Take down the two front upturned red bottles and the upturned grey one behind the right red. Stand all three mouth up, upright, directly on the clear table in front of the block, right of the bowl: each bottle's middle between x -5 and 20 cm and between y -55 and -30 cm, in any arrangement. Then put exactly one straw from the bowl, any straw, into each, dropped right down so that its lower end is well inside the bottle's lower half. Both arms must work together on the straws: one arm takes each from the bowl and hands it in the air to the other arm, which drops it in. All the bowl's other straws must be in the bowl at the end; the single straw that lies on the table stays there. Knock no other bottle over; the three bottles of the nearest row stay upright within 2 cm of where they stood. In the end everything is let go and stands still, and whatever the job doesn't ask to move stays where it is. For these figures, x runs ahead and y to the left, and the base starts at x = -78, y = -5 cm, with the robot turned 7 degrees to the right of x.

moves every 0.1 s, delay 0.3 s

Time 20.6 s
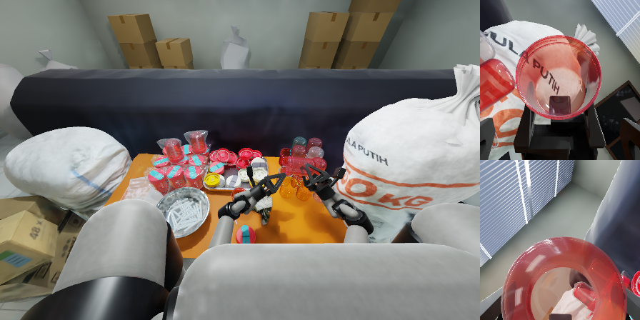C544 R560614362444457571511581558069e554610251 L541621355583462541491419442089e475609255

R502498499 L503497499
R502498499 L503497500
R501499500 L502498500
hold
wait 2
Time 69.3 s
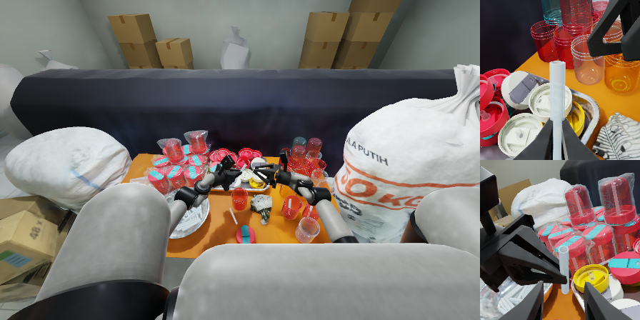C544 R512623365406497533531533589029e571605260 L500630367579530554552516416005e435594258

R482499509
R487499506
R494500503
R497501502
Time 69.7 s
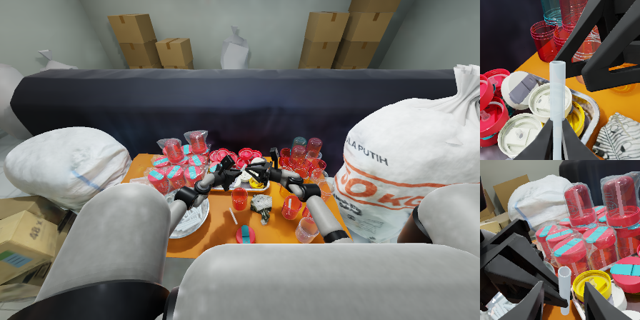C544 R503622368406499533531532590029e568605263 L500630367579530554552516416005e435594258

R500501501501501498471
R500501501501500498471
R500500499501500499485
R501499500501500499494
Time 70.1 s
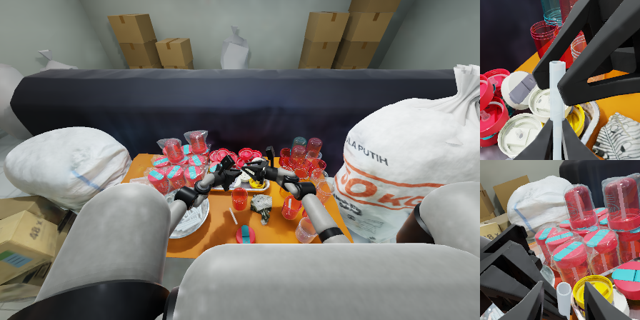C544 R501622369406499533531531590022e567605265 L500630367579530554552516416005e435594258

R501500500501500499495 L500498500501500500514
R501500500501500499495 L500498499501500500514
R505500498 L494496495500500500511
R510499496 L488494492
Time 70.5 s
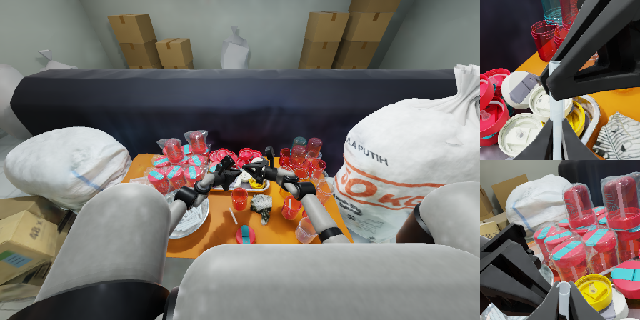C544 R500623369406499534532531590006e567605265 L499630367578530554552516416006e435594258

R522499489501500498495 L475487484
R535503480501500496495 L466482476
R545507469501500492495 L470485478
R548509460501500490495 L479492482
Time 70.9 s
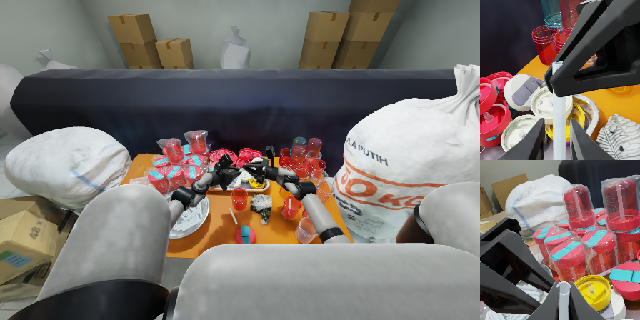C544 R502622369406500533532529590006e568605263 L497627365579528554552517416018e432593256

R550509455502499488495 L491497489
R549510453501499488495 L496501495
R548509453501499488495 L500501498
R547509452502499488495
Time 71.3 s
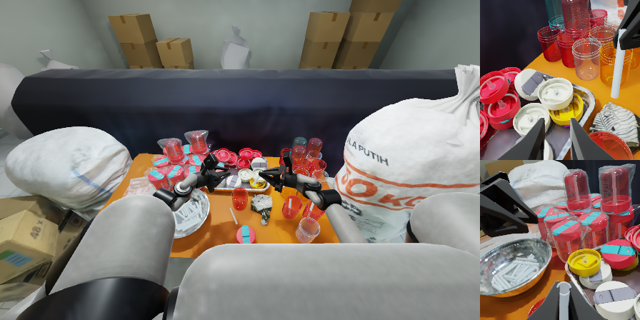C544 R520623357407509535536521591006e579604250 L486620359579529555552517416018e424587249

R546508452502498488495
R544508452501498488495
R542507454501498489495
R539507456501498490495e503482461
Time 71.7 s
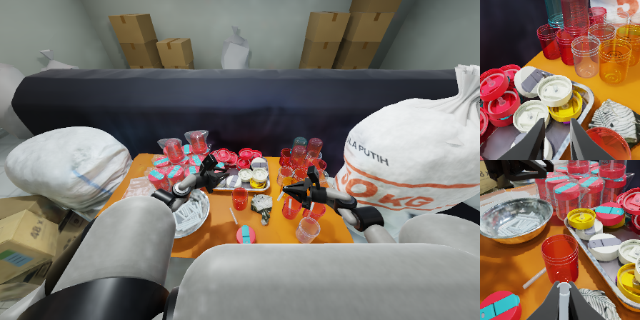C544 R541626340410525536540510591006e590599232 L486621358579529554552517416018e423586248

R527505467501499494495e499487472
R516503478500499496495
R505500488
R502497496
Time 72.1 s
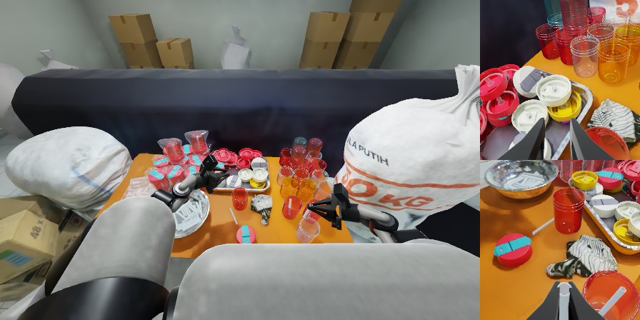C544 R559629323415538537540501592006e593593216 L486621358579529554552517416018e423586248

R498496499
R499496500
R499496500
R499497499
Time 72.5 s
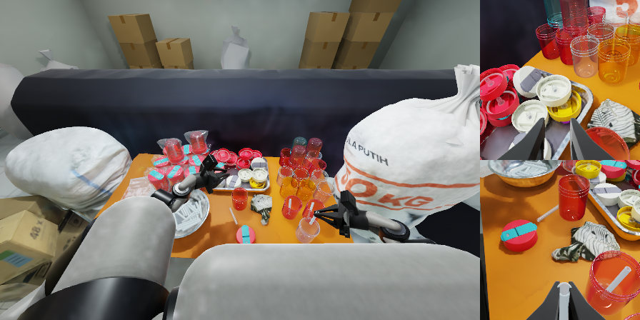C544 R562630319416541536540501592006e592591212 L486621358579530554552517416018e423586248

R500498500
hold
hold
hold
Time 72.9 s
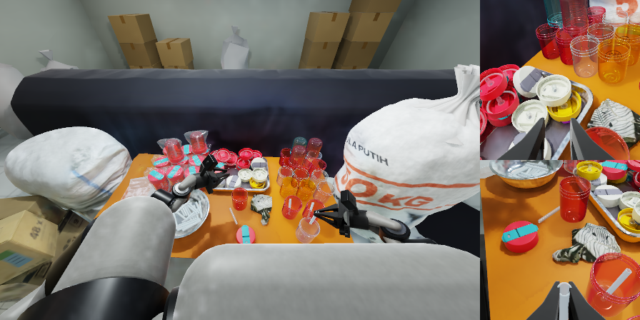C544 R562629319416540536539500592006e592591212 L486621358579530554552517416018e423586248

R500508500
R500517500
R501535499
R502545500
R502537501e492510510
R502524503e491509508
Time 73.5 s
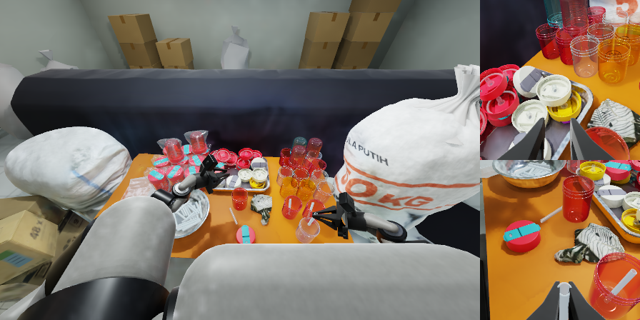C544 R561633319415539535538500593006e592592213 L486621358579530554552517416018e423586248

R500509504501500500525
R499504501500500500525
R502494499500500500519
R504487497
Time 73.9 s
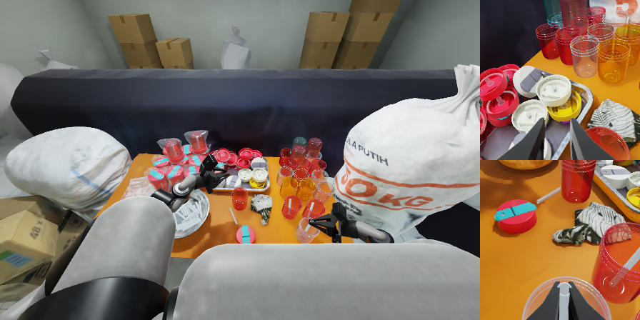C544 R562646319415540535539500592008e591595216 L486621358579530554552517416018e423586248

R513470498
R517460496
R517466498e495498492
R512477498e493502497
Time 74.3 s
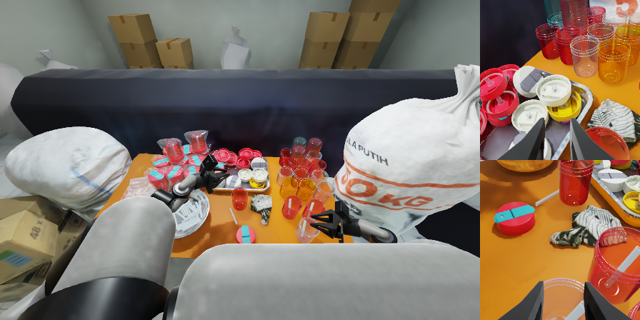C544 R564641319415539536539499592029e591594216 L486621358579530554552517416018e423586248

R506490499
R503496501
hold
hold
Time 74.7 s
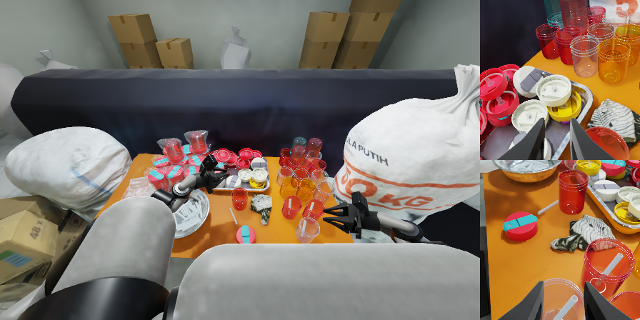C544 R570630318415540535538499593029e590593213 L486621358579530554552517416018e423586248

hold
hold
hold
hold
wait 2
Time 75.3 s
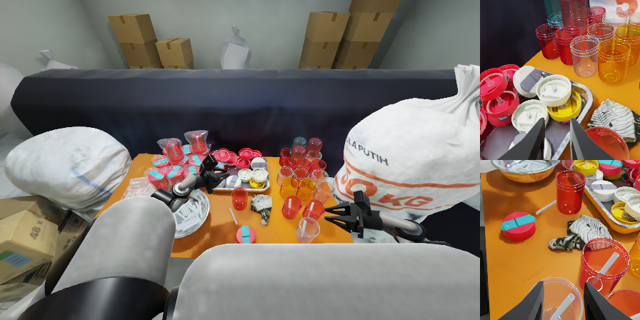C544 R571629319416540535538499592029e590593213 L486621358579530554552517416018e423586248

hold
hold
hold
hold
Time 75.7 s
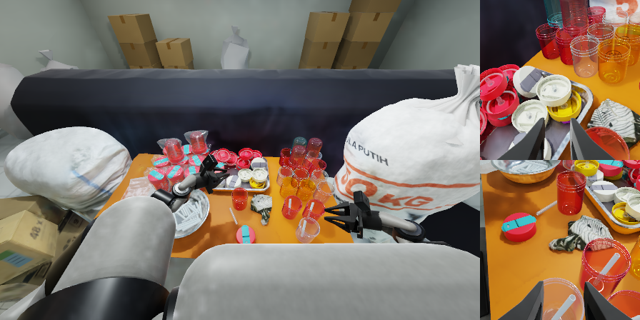C544 R570629318415540535538500592029e590593213 L486621358579530554552517416018e423586248

done
